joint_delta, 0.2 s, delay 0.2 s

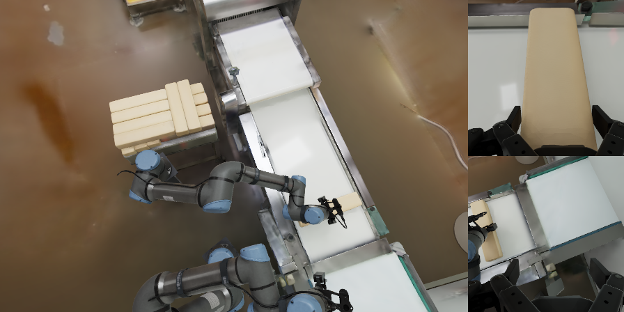R joints -113 -57 -99 -88 81 14, 235 -596 504, 34 -32 -88, -65 -76 2, 88. L joints -138 -159 -41 -37 107 -24, 619 -466 35, 57 -19 -80, -33 -94 0, 87. Camera 107 -262 1493, 19 24 -95, 78 -62 0

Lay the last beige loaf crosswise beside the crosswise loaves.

L500500502500500500499
